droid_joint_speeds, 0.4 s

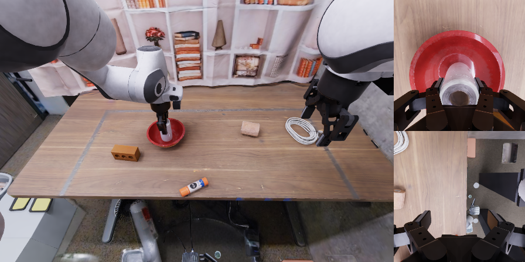R joints 0 -39 -1 -152 -1 113 46, 336 -258 314, 0 0 -100, -100 2 0, 85. L joints 2 24 -11 -121 7 144 31, 575 159 82, 0 -1 -100, -100 -1 0, 45. Camera 26 19 638, 68 1 -73, 0 -100 -1

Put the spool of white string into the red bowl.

[0.00, 0.00, 0.00, 0.00, 0.00, 0.00, 0.00, 0.00, -0.02, 0.00, 0.02, 0.00, -0.01, 0.00, 0.01, 0.94]
